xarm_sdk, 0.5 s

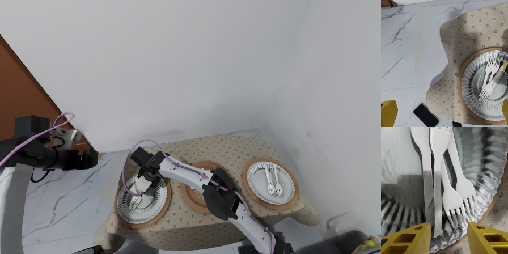R 305 174 68, 14 40 -91, 48 77 41, 32. L 279 360 303, 47 2 -88, 2 -100 -1, 94. Camera -47 -26 795, 69 -2 -73, -5 -100 -2
right.set_servo_cartesian([304.9, 173.8, 68.2, 155.5, -4.7, 150.5])
right.set_gripper_position(292)
left.set_servo_cartesian([278.9, 359.7, 302.7, -179.7, -27.8, 1.1])
left.set_gripper_position(848)

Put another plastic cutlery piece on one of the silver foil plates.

right.set_servo_cartesian([325.3, 82.9, 85.0, 163.8, -9.9, 124.1])
right.set_gripper_position(282)
left.set_servo_cartesian([278.7, 359.8, 302.8, -179.7, -27.8, 1.1])
left.set_gripper_position(850)
